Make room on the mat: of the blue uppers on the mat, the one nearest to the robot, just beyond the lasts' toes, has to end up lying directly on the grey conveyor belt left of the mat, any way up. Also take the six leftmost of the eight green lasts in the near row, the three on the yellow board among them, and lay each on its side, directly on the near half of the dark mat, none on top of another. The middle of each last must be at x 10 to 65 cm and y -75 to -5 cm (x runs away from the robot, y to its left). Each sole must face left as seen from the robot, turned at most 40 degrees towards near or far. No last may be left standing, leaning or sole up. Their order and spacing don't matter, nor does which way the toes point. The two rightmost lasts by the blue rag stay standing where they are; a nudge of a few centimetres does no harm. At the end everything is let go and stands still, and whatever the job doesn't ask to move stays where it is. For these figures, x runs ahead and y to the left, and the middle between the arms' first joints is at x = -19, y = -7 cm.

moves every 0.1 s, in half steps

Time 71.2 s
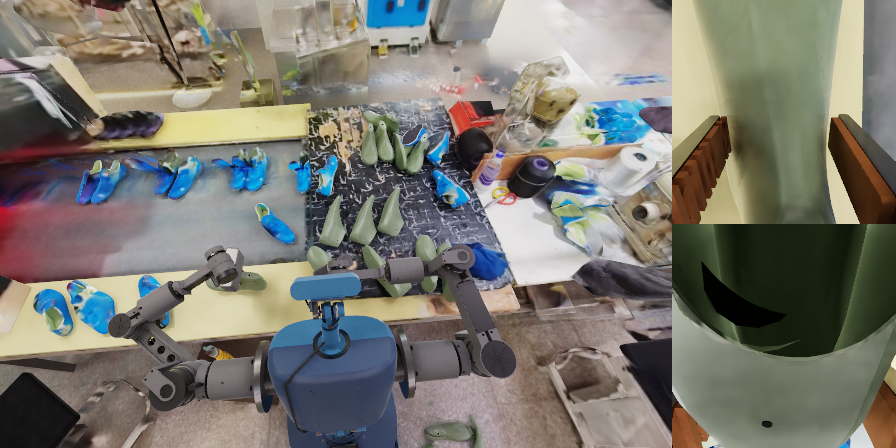C558 R489764362487594531414505450042 L403766357493599514509486599040

R545418536 L580442503500532500490
R554412545 L592444502500538502490
R554412545 L592442502502538502490
R553412542 L592442500500538500490
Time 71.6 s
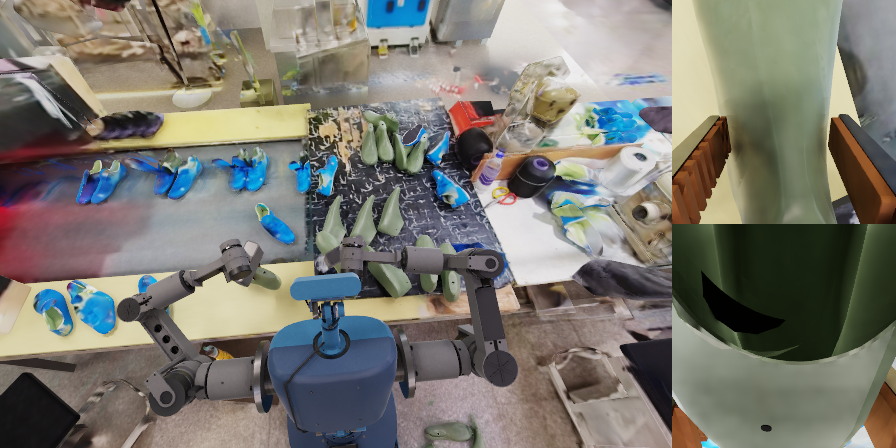C558 R500746371487594531414505449042 L422754357496599516536487592041

R553412542 L592442502500536500490
R553414542 L592442502500536502490
R553414542 L594444500500538502490
R530450525 L554470500502520500490
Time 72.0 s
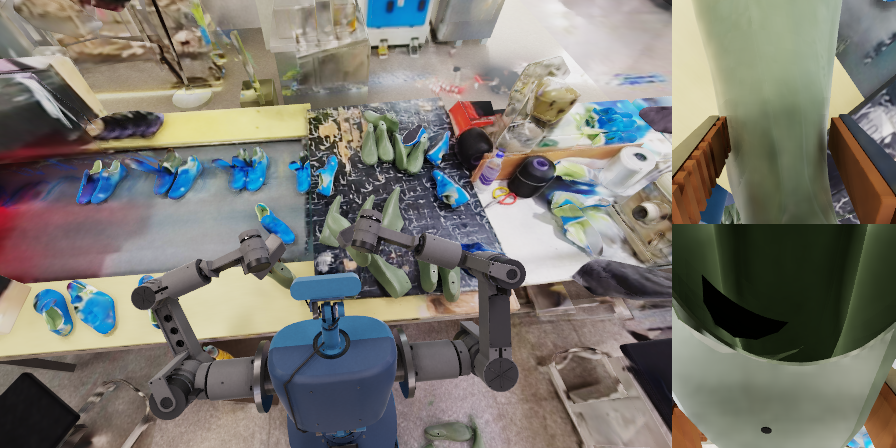C558 R511728379487594532414505450042 L441743358500599516559487580041

R506488504 L512494501
hold
hold
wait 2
R500502504498500504490
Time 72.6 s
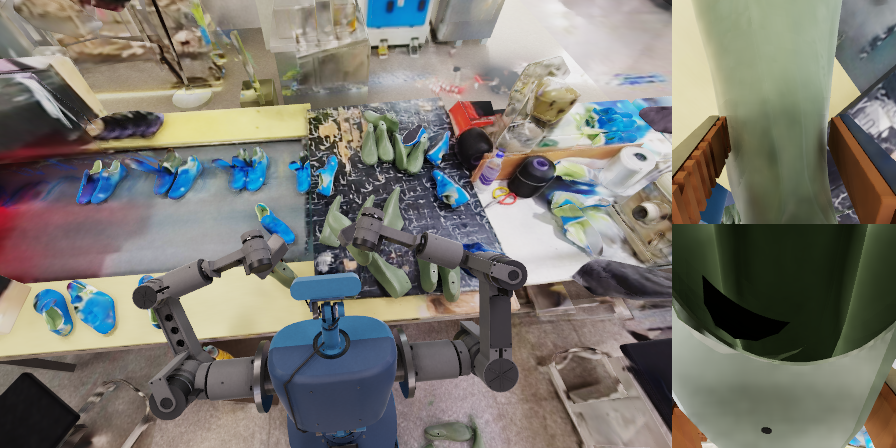C558 R511728379487594531414504450042 L442742358500599516559487579041

R501512508487500513490
R505524512474498524490
R508530523465498537490
R513530535462502549490
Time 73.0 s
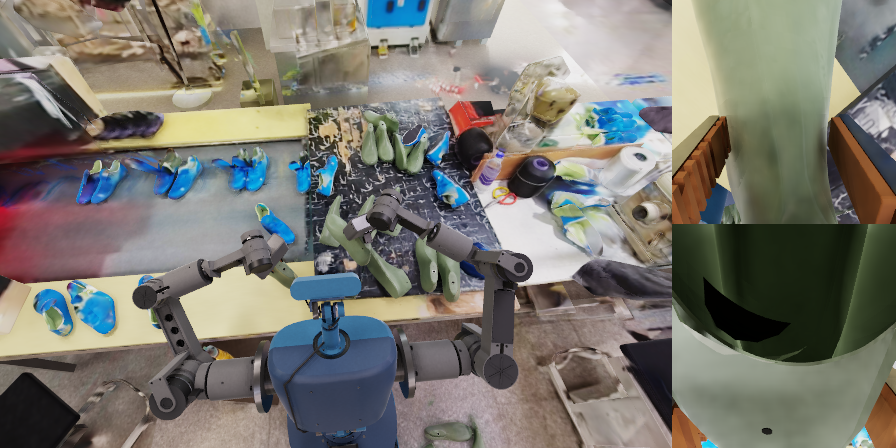C558 R512733383465593511417475450042 L442742358500599516559487579041

R522526554461510559490
R540522576466518565490
R566520600474528570490
R598520621482538569490
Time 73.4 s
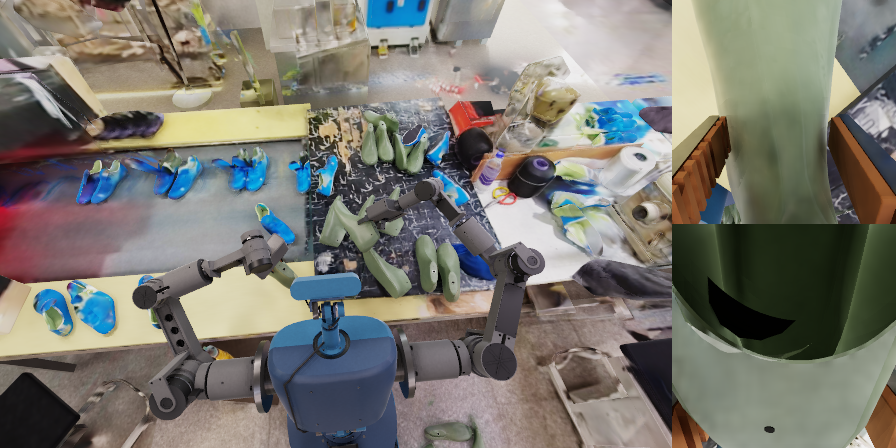C558 R523737402425566502436428472042 L442742358500599516559487579041

R634528631491548561490
R666538632498554552490
R689546620501558540490
R693548596504556528490
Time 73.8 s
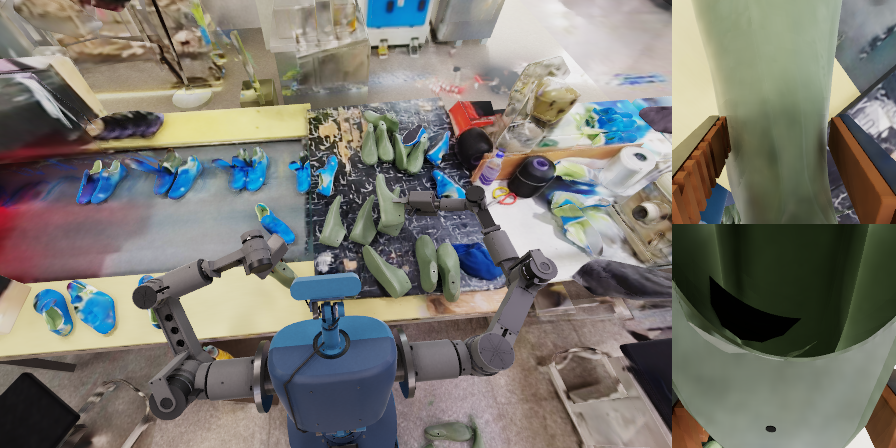C558 R560746429414536536459409493042 L442742358500599516559487579041

R679546571504548518490
R643538544503538510490
R585522521502522504490
R532506507500508502490
